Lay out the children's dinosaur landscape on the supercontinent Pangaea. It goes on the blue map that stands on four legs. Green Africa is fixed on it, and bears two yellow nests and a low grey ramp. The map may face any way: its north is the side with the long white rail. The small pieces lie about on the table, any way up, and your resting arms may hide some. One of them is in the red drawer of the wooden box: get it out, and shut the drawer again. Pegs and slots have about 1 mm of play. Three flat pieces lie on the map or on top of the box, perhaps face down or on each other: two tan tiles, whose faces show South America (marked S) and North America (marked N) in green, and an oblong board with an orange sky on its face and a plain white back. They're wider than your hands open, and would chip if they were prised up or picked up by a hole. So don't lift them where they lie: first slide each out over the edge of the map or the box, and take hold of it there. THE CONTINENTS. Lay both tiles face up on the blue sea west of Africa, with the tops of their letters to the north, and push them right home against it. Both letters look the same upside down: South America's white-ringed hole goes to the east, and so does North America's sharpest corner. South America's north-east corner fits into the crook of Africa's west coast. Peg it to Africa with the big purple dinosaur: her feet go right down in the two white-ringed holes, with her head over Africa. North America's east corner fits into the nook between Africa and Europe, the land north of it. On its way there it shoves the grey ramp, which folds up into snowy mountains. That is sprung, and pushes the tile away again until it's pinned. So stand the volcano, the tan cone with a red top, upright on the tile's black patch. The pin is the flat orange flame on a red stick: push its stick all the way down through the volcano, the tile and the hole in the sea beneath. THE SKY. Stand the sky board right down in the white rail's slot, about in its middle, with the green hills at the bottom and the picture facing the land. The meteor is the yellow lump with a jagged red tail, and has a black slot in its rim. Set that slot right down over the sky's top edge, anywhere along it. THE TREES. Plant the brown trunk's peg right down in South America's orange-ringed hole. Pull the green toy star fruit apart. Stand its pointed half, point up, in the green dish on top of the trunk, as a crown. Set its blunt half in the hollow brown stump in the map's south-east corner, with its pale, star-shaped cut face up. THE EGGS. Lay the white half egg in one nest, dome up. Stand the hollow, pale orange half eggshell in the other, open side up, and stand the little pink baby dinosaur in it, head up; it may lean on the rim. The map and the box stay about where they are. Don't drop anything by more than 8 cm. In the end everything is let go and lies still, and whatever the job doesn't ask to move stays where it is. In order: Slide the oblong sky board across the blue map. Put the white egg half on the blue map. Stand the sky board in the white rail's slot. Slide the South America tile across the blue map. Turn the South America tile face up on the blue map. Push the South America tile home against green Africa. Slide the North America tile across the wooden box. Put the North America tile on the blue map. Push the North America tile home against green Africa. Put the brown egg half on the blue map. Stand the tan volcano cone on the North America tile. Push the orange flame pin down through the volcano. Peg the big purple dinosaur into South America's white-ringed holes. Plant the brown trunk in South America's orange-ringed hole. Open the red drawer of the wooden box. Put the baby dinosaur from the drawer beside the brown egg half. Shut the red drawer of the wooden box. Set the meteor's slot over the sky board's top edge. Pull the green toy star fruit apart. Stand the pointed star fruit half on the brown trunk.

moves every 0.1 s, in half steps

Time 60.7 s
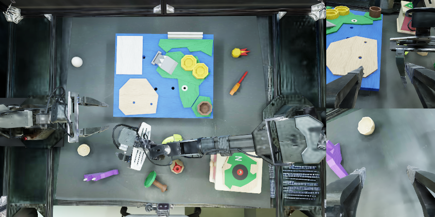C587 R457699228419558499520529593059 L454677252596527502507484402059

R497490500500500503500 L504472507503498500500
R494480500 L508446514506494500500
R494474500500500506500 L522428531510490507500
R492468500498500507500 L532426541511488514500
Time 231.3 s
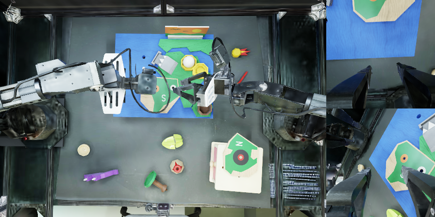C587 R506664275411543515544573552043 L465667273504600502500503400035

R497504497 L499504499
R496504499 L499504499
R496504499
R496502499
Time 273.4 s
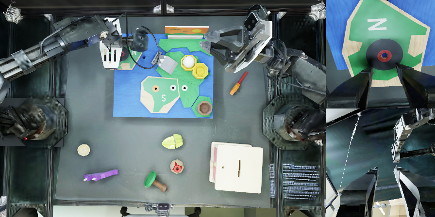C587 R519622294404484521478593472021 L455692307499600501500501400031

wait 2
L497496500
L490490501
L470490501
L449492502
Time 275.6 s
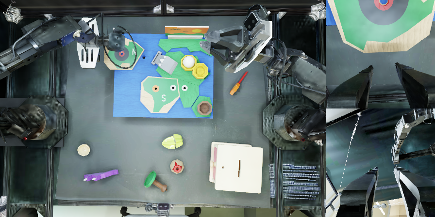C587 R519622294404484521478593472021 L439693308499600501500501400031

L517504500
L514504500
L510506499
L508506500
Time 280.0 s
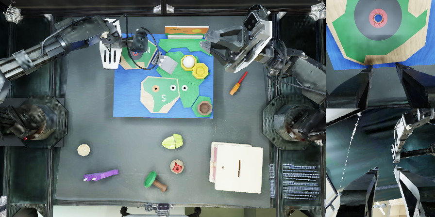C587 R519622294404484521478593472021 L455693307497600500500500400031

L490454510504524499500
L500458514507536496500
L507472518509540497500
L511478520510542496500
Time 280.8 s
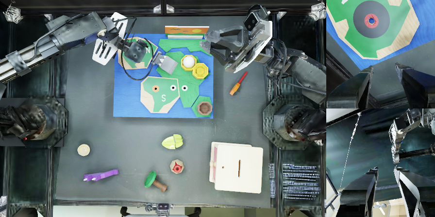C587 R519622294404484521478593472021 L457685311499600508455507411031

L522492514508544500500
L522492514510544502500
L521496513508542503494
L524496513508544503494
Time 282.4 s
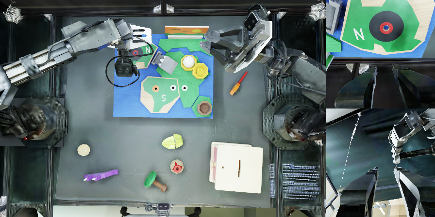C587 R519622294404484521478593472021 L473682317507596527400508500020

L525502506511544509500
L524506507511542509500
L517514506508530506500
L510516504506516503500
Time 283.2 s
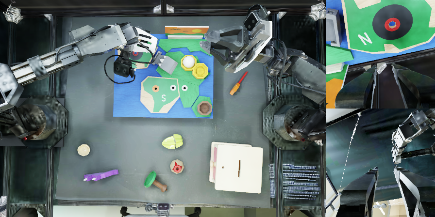C587 R519622294404484521478593472021 L479685318512594532404502528020

L496520496501506504500
L494516494
L494512497
L493510498
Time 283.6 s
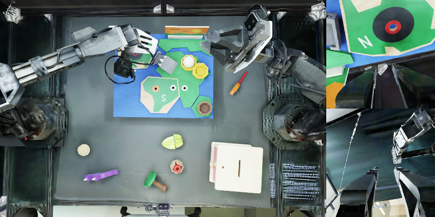C587 R519621294404484521478593472021 L479686318512594532405502530020

L493510498
L493508498
L494506497
L496504499
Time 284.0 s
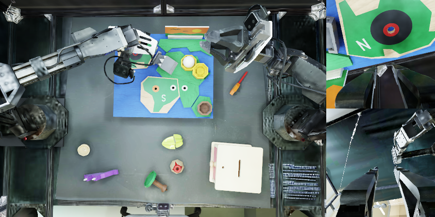C587 R519621294404484521478593472021 L479687318511594532405501530020

L497504500
hold
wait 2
L500506500
L500512500
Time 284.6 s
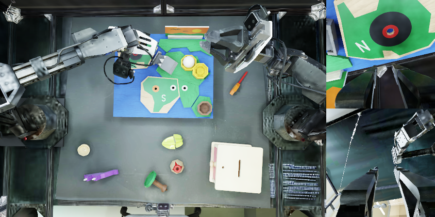C587 R519621294404484521478593472021 L478688318511594532405500531020

L500514500
L499516501499498501500
L499516501
L499514501
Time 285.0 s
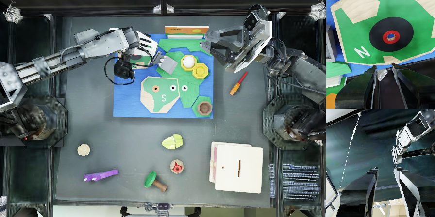C587 R519621294404484521478593472021 L478690318510594532405500531020

L500514500
L500514500
L499516501
L499516501
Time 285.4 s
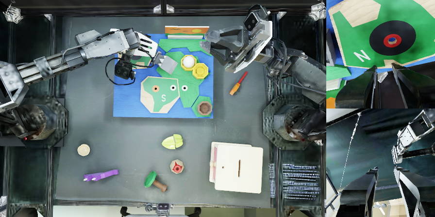C587 R519621294404484521478593472021 L479692318511594532405500531020

L500500500500500500500
L500500500
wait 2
L501494504
L503490509
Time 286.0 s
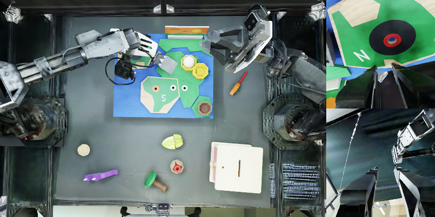C587 R519621294404484521478593472021 L479692318510594532405499531020

L511490528
L516492543
L515492550
L512492547
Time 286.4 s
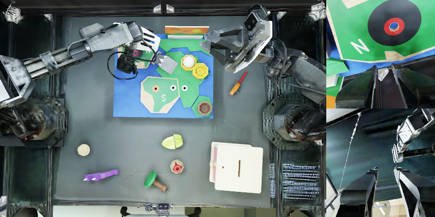C587 R519621294404484521478593472021 L481692323509595531405499532020

L509492533
L507496518
L506502509
L503504506
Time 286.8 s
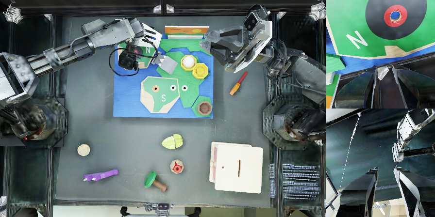C587 R519621294404484521478593472021 L482693325510594531405499532020

L500502503
L497500497
L496500496
L494498491
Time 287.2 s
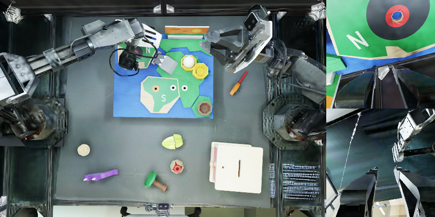C587 R519621294404484521478593472021 L482693325511594532405500532020

L493498490
L492498489
L494496491
L496496490
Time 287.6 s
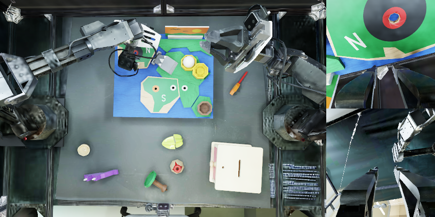C587 R519621294404484521478593472021 L481693325510594533405499532020

L499498490
L499498490
L499496490
L499496490
L500498492
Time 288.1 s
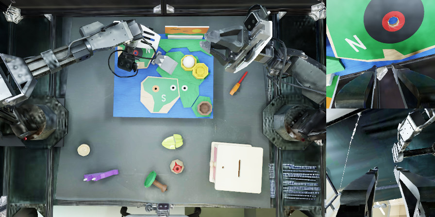C587 R519621294404484521478593472021 L480693324510594532405500531020

hold
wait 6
L499500496
L497502491
L496502487
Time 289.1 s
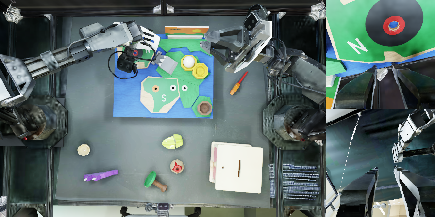C587 R519621294404484521478593472021 L480693323510594532405500531020

L495502486
L497502486
L500500489500504500500
L502500487500506500500
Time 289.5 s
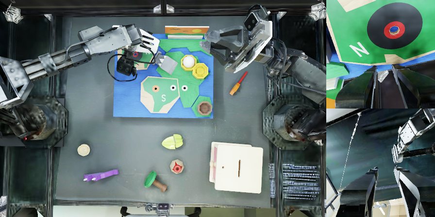C587 R519621294404484521478593472021 L480693321511594532405500532020

L504500487500508500500
L504498487501510501500
L504498487501510501500
L504498490500508500500
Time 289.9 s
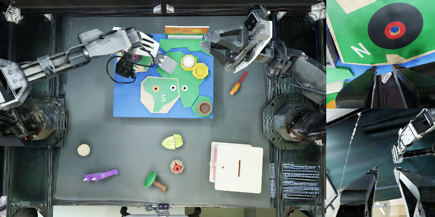C587 R519621294404484521478593472021 L480693319512594532407500536020

L503498497
hold
L501496501
L500496503
L500496503
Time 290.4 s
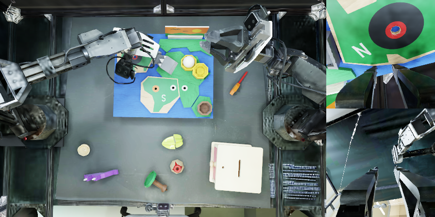C587 R519621294404484521478593472021 L481693318512594531407500537020

L500498503
hold
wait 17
L504476507
L507450516497498503500
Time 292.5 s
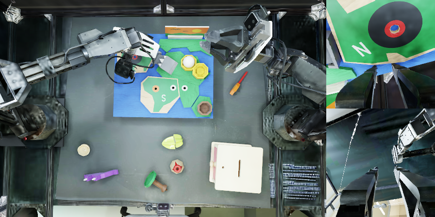C587 R519621294404484521478593472021 L481693318512594531407499538020

L494444489487496504500
L479456459480494505500
L472464443479494507500
L471478433477496508508
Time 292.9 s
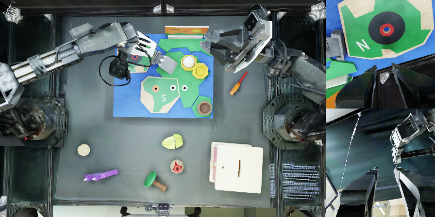C587 R519621294404484521478593472021 L477684312506598521406499535021

L471492425476498510508
L470502418474500508505
L463510416474500511506
L461512417474500511505
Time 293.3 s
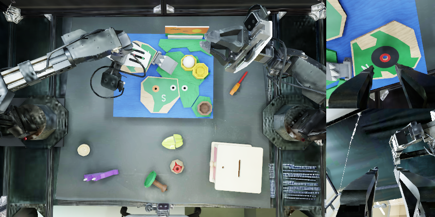C587 R519621294404484521478593472021 L471684299501600507406499534030

L460514416473500512500
L461514417473500512507
L459514417473500512507
L457514416474500514500
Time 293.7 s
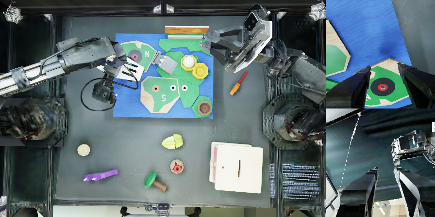C587 R519621294404484521478593472021 L464685286495600492406498535037

L456512417474500514507
L454512416474500514506
L453512420474498514500
L453512420473498515507
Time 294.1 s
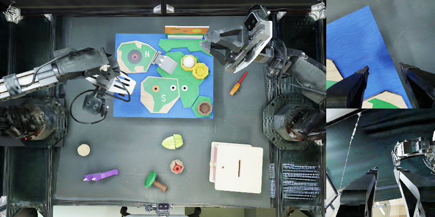C587 R519621294404484521478593472021 L456686272488597478407496535045

L452512422473498515507
L450510420473498515500
L449510419473498518508
L447508420473500518507
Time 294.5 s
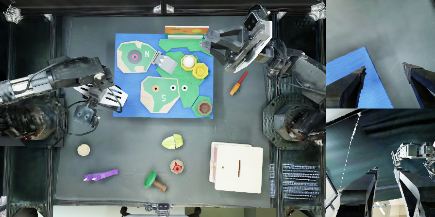C587 R519621294404484521478593472021 L448687260481592465407495536054

L449510422473500518500
L447512423473498518500
L446516424473496521500
L446518424473496521500
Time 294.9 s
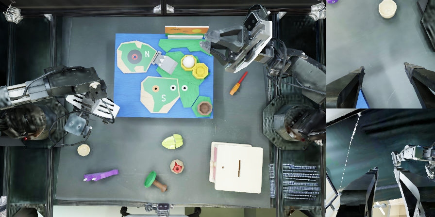C587 R519621294404484521478593472021 L439688247474584452407492536056

L447526426476494521500
L450530431479494518500
L457532441483494517500
L465528453486496514500
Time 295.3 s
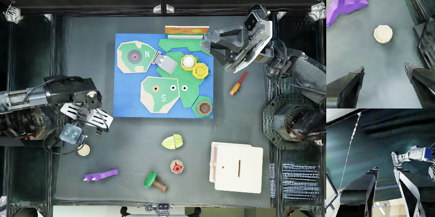C587 R519621294404484521478593472021 L432692238469576443407489535056

L478518469491498511500
L483520474494498508500
L485522476496498507500
L483524477496498507500
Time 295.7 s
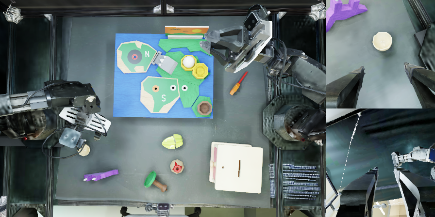C587 R519621294404484521478593472021 L430695234468575441407488535056

L485522479496498507500
L486520480496498507500
L488518481496498507500
L488518481496500507500
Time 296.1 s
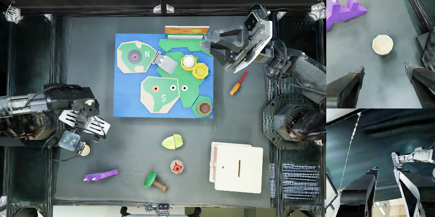C587 R519621294404484521478593472021 L428698232469574441407488534056

L488518481496500507500
L487516484496500507500
L489512489496500507500
L492508491496500507500
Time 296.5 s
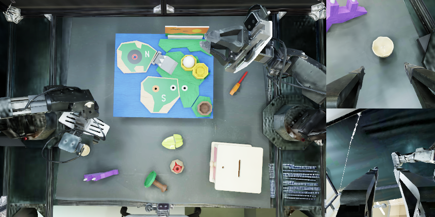C587 R519621294404484521478593472021 L428699230469574441407488534056

L492508491496500507500
L492508491496500507500
L494506494497500506500
L496504499
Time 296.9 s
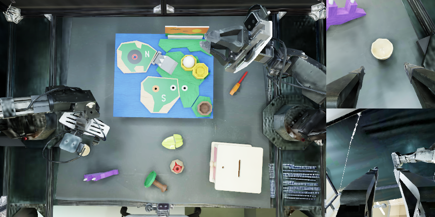C587 R519621294404484521478593472021 L427700230467573440407486534056

L499500499
hold
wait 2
L492518483
L483538469501500501500
